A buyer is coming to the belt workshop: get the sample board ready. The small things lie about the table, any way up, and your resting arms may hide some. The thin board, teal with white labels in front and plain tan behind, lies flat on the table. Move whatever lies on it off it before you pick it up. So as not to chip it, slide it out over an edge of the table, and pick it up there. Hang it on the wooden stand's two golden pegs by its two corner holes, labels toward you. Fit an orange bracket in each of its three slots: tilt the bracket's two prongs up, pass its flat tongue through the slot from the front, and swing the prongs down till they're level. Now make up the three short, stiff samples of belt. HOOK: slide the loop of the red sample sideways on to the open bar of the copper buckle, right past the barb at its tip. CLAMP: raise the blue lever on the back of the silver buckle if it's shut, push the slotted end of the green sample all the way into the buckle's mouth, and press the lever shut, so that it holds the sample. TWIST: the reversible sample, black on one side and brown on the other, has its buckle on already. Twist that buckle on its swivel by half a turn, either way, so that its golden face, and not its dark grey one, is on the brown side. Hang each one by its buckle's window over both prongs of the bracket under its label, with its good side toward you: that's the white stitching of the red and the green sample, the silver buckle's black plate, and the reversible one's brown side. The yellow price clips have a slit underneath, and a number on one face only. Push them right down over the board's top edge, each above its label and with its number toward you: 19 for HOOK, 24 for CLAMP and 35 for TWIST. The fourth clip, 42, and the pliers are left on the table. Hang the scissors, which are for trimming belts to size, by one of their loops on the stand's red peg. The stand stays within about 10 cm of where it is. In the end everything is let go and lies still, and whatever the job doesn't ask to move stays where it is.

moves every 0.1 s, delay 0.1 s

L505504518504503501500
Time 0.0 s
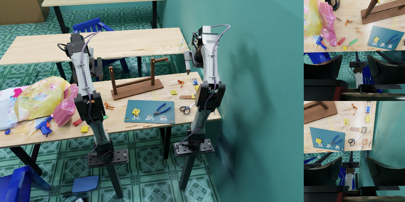C546 R562668464496588548599499510087 L426668447494587548599499513087

L510508535508507502500
L526520549508513502494
L537528556507516502494
L548534555507518501492
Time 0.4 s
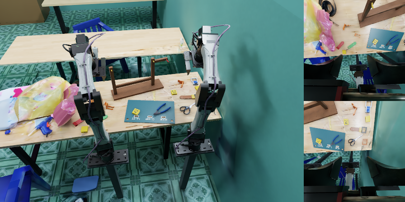C546 R562668464496588548599499510087 L431673455498586551600500504083

L551534552508518501500
L556533545509517500494
L559532541510517500500
L564534533510517499493
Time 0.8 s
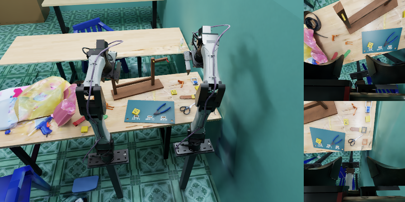C546 R562668464496588548599499510087 L448687467509585551598500482075

L566536528509517499495
L568536521509517498493
L569536516509516497500
L570536507509516497493
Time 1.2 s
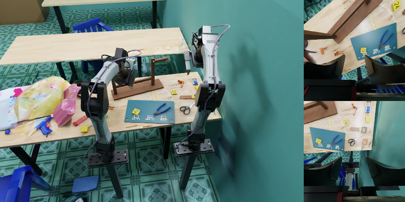C546 R562668464496588548599499510087 L469701472520584551592501461067

L570536502509517496500
L569536494509517496493
L568536489509517496500
L564537479507517496494
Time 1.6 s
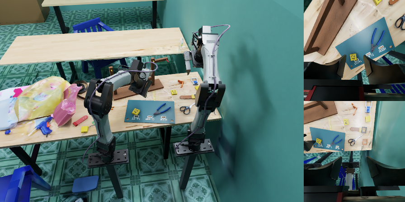C546 R562668464496588548599499510087 L490716468532582548582502443059

L561538472506517496500
L546529473504514497495
L534520478503510498500
L520507492503505497500
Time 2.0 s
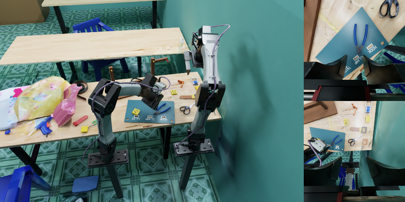C546 R562668464496588548599499510087 L507729456541582541569502428052

L512501500503502497500
L507500503502500498500
L505500502
L504501501
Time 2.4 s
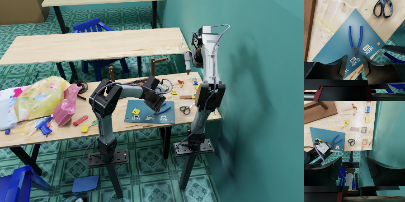C546 R562668464496588548599499510087 L510730455543580541567502426052

L504501501
L504501501
L503501500
hold
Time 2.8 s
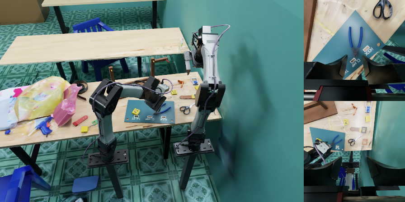C546 R562668464496588548599499510087 L511730456543580542567502426052

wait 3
L499507502499500501500
L499515503497500503500
L496527501495500505500
L494533499493500507500
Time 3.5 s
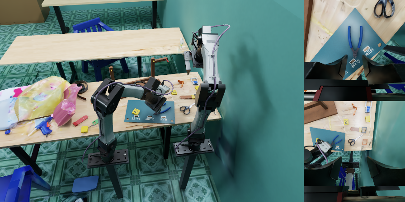C546 R562668464496588548599499510087 L511734455542582540567502426052

L495525499495500505500
L496517500496500504500
L498505503
L498501503
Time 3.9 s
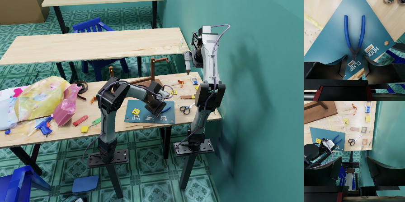C546 R562668464496588548599499510087 L509742454537586534567500426052

L499501503
L499501503
L498501503
L499501503
L498501503
L498501501
L498501500
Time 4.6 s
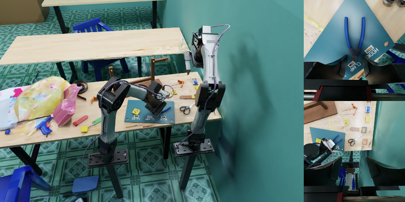C546 R562668464496588548599499510087 L510742454537586534567500426052

L498501499
L498501499
L498501499
L498501498
L498501498500500501460
L498501499500500501460
L497501499500500501472
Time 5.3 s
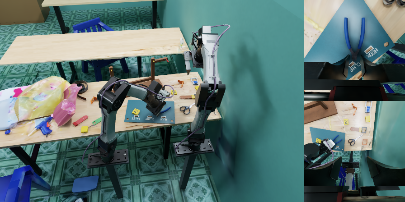C546 R562668464496588548599499510087 L510742454538586534567500426026

L497501499500500501492
L497501499500499501493
L497501499500499501493
L497501499
L497501499
L497501499
L497501499
L497501499
L497501499
L498501499
L498501499
L498501499
L498501499
L498501499
L498501499
L498501499
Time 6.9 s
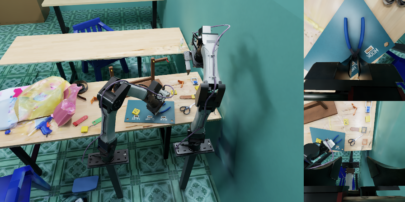C546 R562668464496588548599499510087 L510742455537586534567500426016

L492490492497500503490
L487478485495501505490
L492465489496501502490
L502453496499502497490
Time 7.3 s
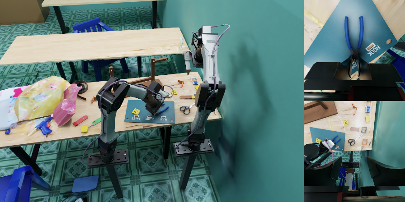C546 R562668464496588548599499510087 L506742452532589532568502427015

L512457503502503494490
L517462507503504491490
L501468505502503492490
L484470502501503494490
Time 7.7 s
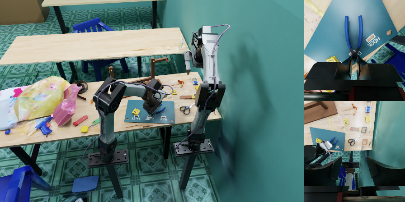C546 R562668464496588548599499510087 L503738449527592528569503427015

L469461500502499491490
L460456494502498488490
L456461487502494487490
L456467484503491487490
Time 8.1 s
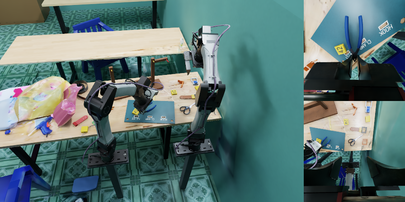C546 R562668464496588548599499510087 L487731447523592531575504434015

L456480483503487489490
L456488485504485490490
L454496488505479491490
L452500491506473492490
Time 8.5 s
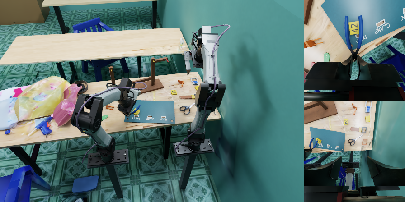C546 R562668464496588548599499510087 L465729439517592537587503451015

L454505492509471493490
L457508493512470493490
L470507496512477494490
L482502503513483494490
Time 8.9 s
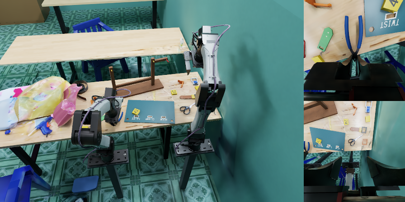C546 R562668464496588548599499510087 L447737427504592538598503482015

L497492516514492494490
L504486523514497494490
L508482529514500494490
L508481529514501495490
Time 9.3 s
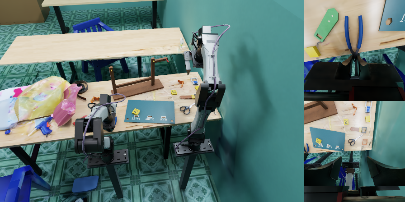C546 R562668464496588548599499510087 L442741422499592539600504494015

L508482530514501495490
L508483530514501495490
L508490526512501495490
L508496522509502495490
